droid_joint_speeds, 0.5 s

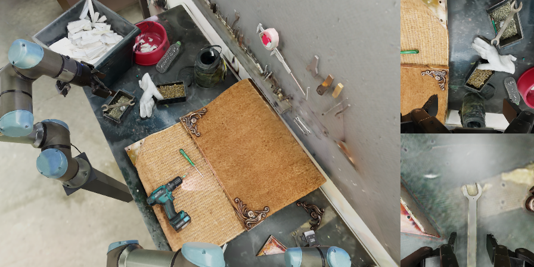R joints 58 -43 71 -118 -91 79, 711 -587 14, 0 0 -100, 94 -34 0, 44. L joints 73 -126 112 -104 -83 -16, 376 360 422, 48 -2 -88, -1 100 -3, 88. Camera 392 -245 1210, 19 30 -93, 84 -55 0

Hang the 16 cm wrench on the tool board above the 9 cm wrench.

[0.00, 0.01, 0.01, -0.01, 0.00, 0.00, 0.50, 0.00, 0.00, 0.00, 0.00, 0.00, 0.00, 0.00]
